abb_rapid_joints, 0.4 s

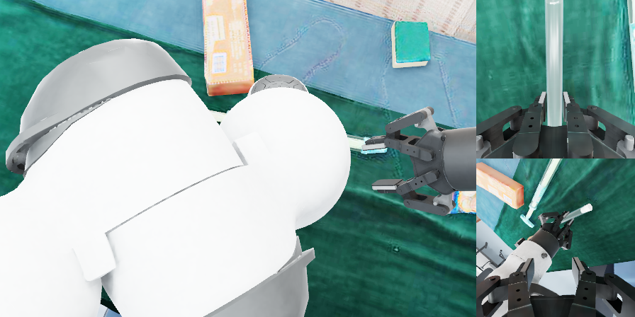R joints -77 60 68 -140 -24 151 2, 468 -119 271, -2 71 -71, -66 -54 -52, 47. L joints -49 54 16 -116 -58 163 -112, 465 20 47, 0 -3 -100, 99 -11 0, 19. Camera 129 -42 1007, 35 13 -93, 35 -94 0
T_ROB_R: MoveAbsJ [-77.2,60.1,67.8,-139.9,-24.3,150.9,2.3], vmax, fine, tool0;
T_ROB_R: g_MoveTo 47.0;
T_ROB_L: MoveAbsJ [-49.2,54.4,15.8,-116.5,-57.7,163.3,-112.1], vmax, fine, tool0;
T_ROB_L: g_MoveTo 18.7;

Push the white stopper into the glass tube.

T_ROB_R: MoveAbsJ [-77.7,60.1,68.1,-140.0,-24.2,150.4,2.1], vmax, fine, tool0;
T_ROB_R: g_MoveTo 46.6;
T_ROB_L: MoveAbsJ [-49.3,58.8,15.9,-113.0,-56.9,163.6,-113.7], vmax, fine, tool0;
T_ROB_L: g_MoveTo 0.0;
